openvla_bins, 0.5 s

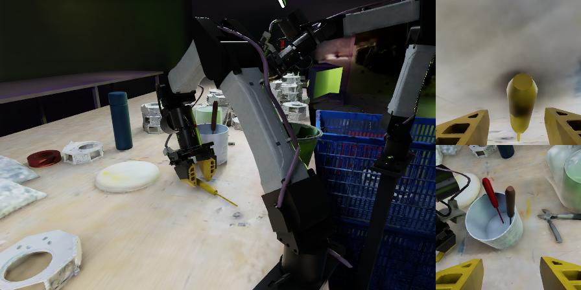R 125 -204 823, -81 54 24, 24 -8 97, 42. L -44 89 673, 27 96 3, 74 -23 64, 41. Camera 342, 0 -94 -35

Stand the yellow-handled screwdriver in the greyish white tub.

128 128 128 128 128 128 113 128 131 129 129 128 128 84
